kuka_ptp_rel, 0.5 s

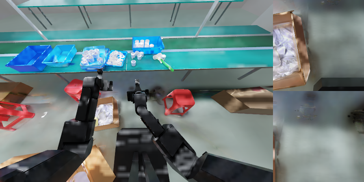R joints -2 -7 39 -95 12 -33 65, 485 20 185, 61 5 -79, 9 -100 0, 99. L joints 8 -14 -3 101 13 6 -84, 529 262 212, 41 1 -91, 0 -100 -1, 99. Torso joints 0. Base. Camera 215 24 692, 50 1 -87, -1 -100 -1

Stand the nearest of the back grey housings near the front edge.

SET_base({forward 24.3, left -1.4, turn_left 0.00})
